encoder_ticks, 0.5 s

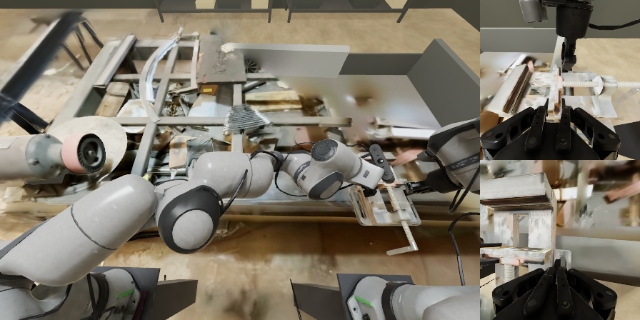R joints 8 11 -37 -153 40 156 -70, 343 -603 34, 8 13 -99, 5 -99 -13, 1. L joints -45 86 -45 -45 27 164 29, 365 -471 59, 2 -75 -66, -100 -2 0, 29. Camera 66 2 715, 51 2 -86, 2 -100 -1
2137,2168,1629,308,2506,3826,1252,1,1532,3031,1540,1537,2358,3914,2383,29

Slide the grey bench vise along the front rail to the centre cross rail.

2187,2128,1658,261,2503,3860,1330,1,1633,2910,1589,1281,2371,4008,2326,0
